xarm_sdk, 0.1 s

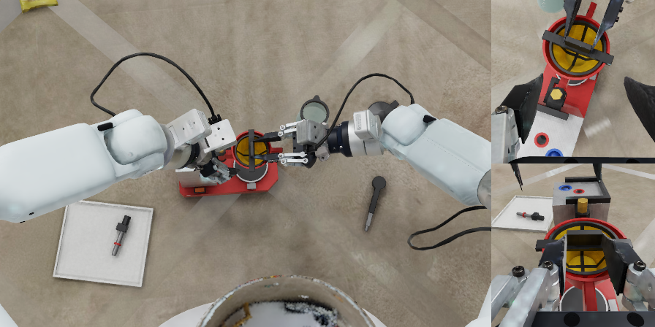R 456 -36 174, 9 94 -32, 100 -10 -2, 30. L 441 14 211, 13 -49 -86, -96 -26 0, 70. Camera 102 24 1435, 25 -3 -97, -11 -99 0
right.set_servo_cartesian([455.8, -36.5, 174.3, -177.1, -71.1, 81.7])
right.set_gripper_position(267)
left.set_servo_cartesian([441.0, 14.4, 211.1, -180.0, -30.2, -74.7])
left.set_gripper_position(628)

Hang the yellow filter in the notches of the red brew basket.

right.set_servo_cartesian([459.0, -36.4, 174.1, -177.1, -71.0, 84.2])
right.set_gripper_position(0)
left.set_servo_cartesian([440.9, 14.5, 210.9, -179.9, -30.1, -74.8])
left.set_gripper_position(626)
